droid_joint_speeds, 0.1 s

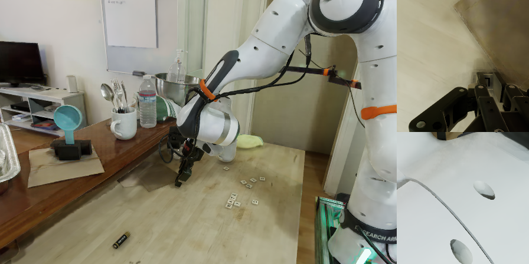R joints -11 19 10 -136 49 172 103, 559 -33 16, 32 16 -93, 44 -90 0, 17. Camera 223 634 518, 35 -86 -38, -92 -39 5

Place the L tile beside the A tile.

[0.09, -0.25, -0.15, -0.08, -0.24, -0.23, 0.12, 1.00]
